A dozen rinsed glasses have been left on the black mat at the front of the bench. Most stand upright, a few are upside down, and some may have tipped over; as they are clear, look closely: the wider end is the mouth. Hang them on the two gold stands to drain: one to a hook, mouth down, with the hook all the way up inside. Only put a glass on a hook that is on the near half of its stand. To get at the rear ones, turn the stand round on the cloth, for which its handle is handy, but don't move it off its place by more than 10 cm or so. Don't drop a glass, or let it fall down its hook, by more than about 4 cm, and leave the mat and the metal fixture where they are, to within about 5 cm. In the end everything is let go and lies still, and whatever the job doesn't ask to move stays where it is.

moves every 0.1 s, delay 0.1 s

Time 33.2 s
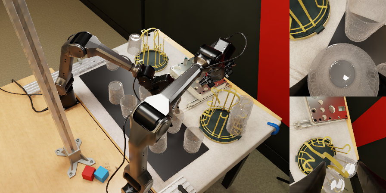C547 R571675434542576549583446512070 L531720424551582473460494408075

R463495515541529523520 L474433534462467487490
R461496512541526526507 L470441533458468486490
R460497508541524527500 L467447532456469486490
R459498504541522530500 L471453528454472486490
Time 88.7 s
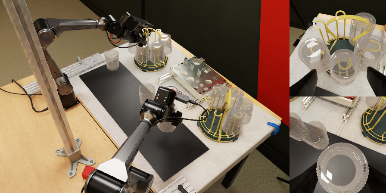C547 R526697411532578554584502446070 L492692524539570560583501445078

R560439530499527502490 L427538518490502511500
R562445527499527502490 L426545513489503510522
R563450525500527501490 L431544506490504508522
R559459519500525501490 L447534499492504505510
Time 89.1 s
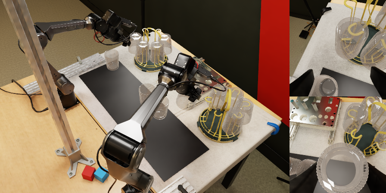C547 R548678425544580540563504423070 L466702532532579553583504444098

R555465515500523500490 L461526496494503503500
R542474508500518500490 L478516496496502501500
R532480502500514499490 L488510496497502500500
R518486497500509499490 L495507495497501500500
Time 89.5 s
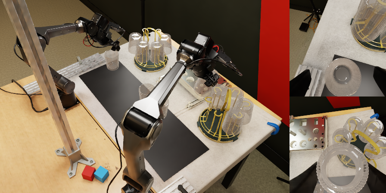C547 R564671432550581530547504412070 L457707532532581549582503442099

R510488494500506498490 L497506495497501501500
R505489493500504498490 L498507495
R503488493500503498490 L498507496
R503488493500503498490 L498507495
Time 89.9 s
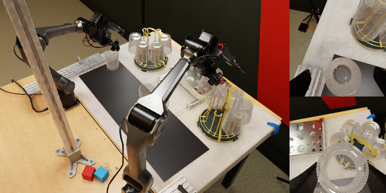C547 R565671432550582528544504410070 L457707532533581549581502442099

R503489493501503497490 L498506496
R503491494501503498490 L498506496
R501493496 L498504497
R500494498 L499503498
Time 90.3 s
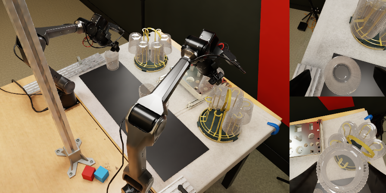C547 R566669431552581527542503409070 L457708531532582547581502442099

R499495499
R499497499
hold
hold
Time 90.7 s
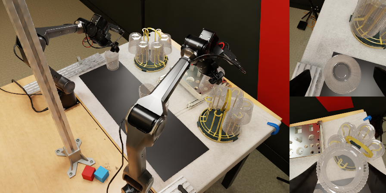C547 R566668430552581527542504409070 L456708531532582547581502441099

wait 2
R500507501
R500513502500502499490
R499529504500504499490 L500506500
R498543506501507498490 L500511500
R498552507501505499490 L501529501
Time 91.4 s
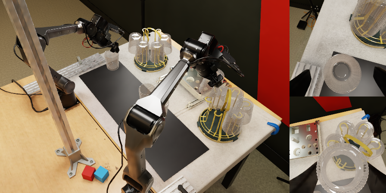C547 R566673429554580525538503408070 L456710530532583546581502441099

R499554506501503499490 L503543502
R503552505 L504545503
R507550505 L503539503
R505548504 L504520505503500498500
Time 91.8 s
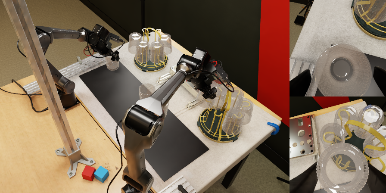C547 R566692431555580523535503406070 L456726530530584545581502441099

R504546504 L504507505503500498500
R503539503 L504499505503500498460
R502532502 L503497504502500498460
R502521502 L502496502502500499460
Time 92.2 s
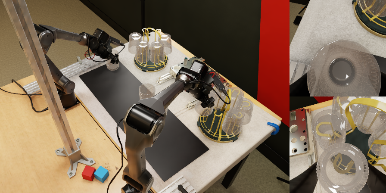C547 R566704431556580524534504406070 L456728530531583546581502441074

R501514502 L501495502501500499460
R501509501500500500514 L503479500501500498460
R500507500499500500510 L505462499502500497460
R496499498499500500507 L523451486501499485490
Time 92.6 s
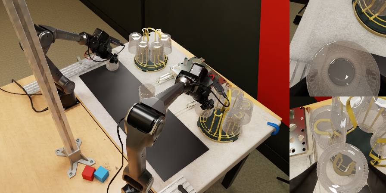C547 R567705432557579525534505406079 L455726529530585544581502441074

R491490495 L543444476502499473490
R483477494500500501500 L556445459498500462490
R477468493501500502500 L558449448493501457490
R467472501511500503500 L555452440487503456490
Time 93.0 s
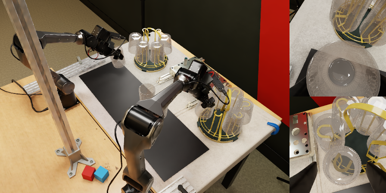C547 R564696430558577526533507406079 L469713516555573541578474442074

R462480509521501503500 L552451437484506456490
R453493517533501506500 L552450437480509458490
R446503523542500510500 L552449437478511459490
R440505520547497514511 L553449436475513462490
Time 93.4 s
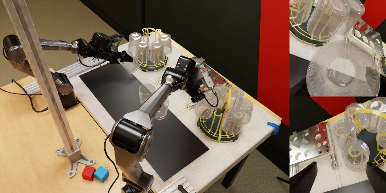C547 R551687434559565548530538412079 L484704495583552521555434449074

R437502515549495516511 L553450434473515465490
R434498505549492519506 L548452430470518469490
R433496496548489522500 L542455426468521472490
R435496485544485523500 L531458428470522476490
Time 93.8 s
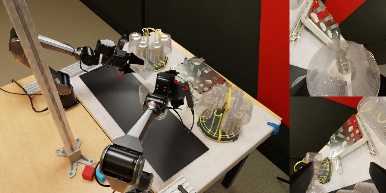C547 R531685436547536580521584450089 L500694472596527492524407471074

R437497478541482523500 L522460432472521479490
R447499476532483520500 L512465447478516484490
R457501477525484516500 L506470461484512487490
R472504485515489510500 L503475479491507490490
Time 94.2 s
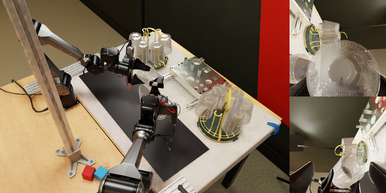C547 R514681429530505595504600493089 L505689453595509469508400495074

R482507491507492506500 L502479490495504492490
R489509497501495502500 L501482496498502493490
R492511499498496501500 L501483497499501494490
R493513500497496500500 L501483498500500494490
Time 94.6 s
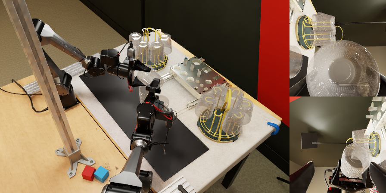C547 R512680426527498596500600502089 L506688451594507466506400498074

R494513500497496500500 L501483498500500494490
R494513500497496500500 L501484499500500494490
R493513500497496500500 L501486500500500495490
R495512500497497500500 L501489500500500497490
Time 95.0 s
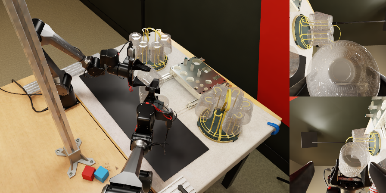C547 R511680426525499597499600502089 L506686450594504466504400498074

R497508501 L501493500
R499505501 L500496500
R499502501
hold
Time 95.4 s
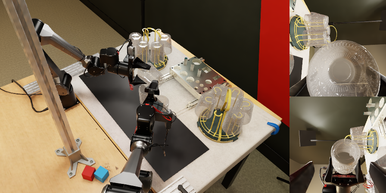C547 R510682426523500597499600501089 L506683450594501466501400499074

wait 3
R501501506
R501501512500501499500
R500501528501502500500
R500498541502503500500
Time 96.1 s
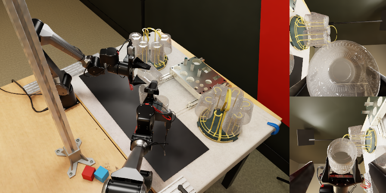C547 R509685430522502598499600498089 L506684450594502466501400499074

R503495544503505500500
R504495541503505500500
R505492529504504500500
R505493520503503500500
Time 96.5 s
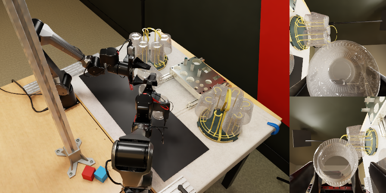C547 R509687444524502597499600498089 L506684450594502466501400499074

R505493510502503500500
R504493506
R504494503502502500460
R504495502501502500460
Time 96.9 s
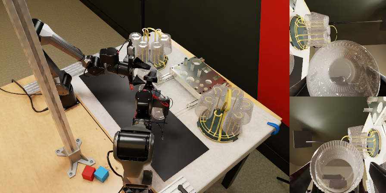C547 R510685446525501597500600499076 L506684450594502466502400499074

R503497501501502500460
R503499501500502500460
R503499501500502500460 L500498500500500499526
R503499501500501500460 L500498501500500499526
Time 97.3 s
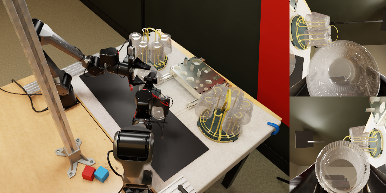C547 R510685446526500597500600500070 L506684450594502466502400499078

R504499498 L491499506500500499521
R505495495 L483504511
R515495489498502496490 L477505521504499502500
R525496484495503492490 L475506531507497503500
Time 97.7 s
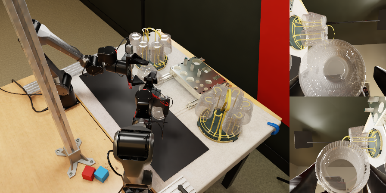C547 R511685446526500597500600500070 L502681453594499465498400499099

R540495485484506481490 L498505543521492505500
R550496489474508472490 L521504550533488507500
R552485486469506468490 L539506556543487511500
R550473482468504467490 L545509561548487515500
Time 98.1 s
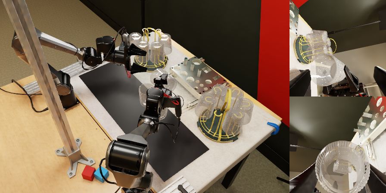C547 R525687441537517592518595476070 L504676465596505474498403475099

R548468473467500468490 L542515565550489520460
R547468468465498470490 L537518567550491523460
R550468464462494472490 L528520567549495526460
R553468462459492474490 L521521567548498529471
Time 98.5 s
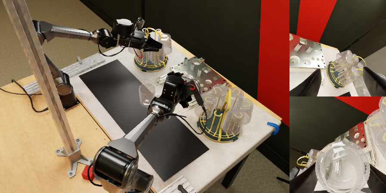C547 R543680432548540578545565439070 L519673485596527494514433427059

R556470461458488478490 L512522565546502531484
R558474460457486482490 L505522564545505534495
R547481462464485488490 L496523562542509536500
R536484465472485492490 L489524560540512538500
